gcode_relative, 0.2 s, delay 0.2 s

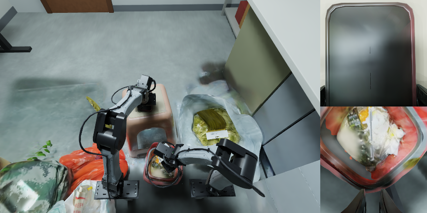R 123 -37 385, 12 7 -99, 60 -80 2, 17. L 460 103 497, 46 0 -89, 1 -100 0, 86. Camera -107 20 1297, 55 -1 -84, -2 -100 0

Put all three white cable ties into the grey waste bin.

T1 G91 G1 X0.0 Y0.4 Z-0.7 A0.0 B0.0 C0.0 S17.3
T2 G91 G1 X-0.6 Y0.5 Z18.5 A-0.3 B-0.1 C-0.4 S98.2
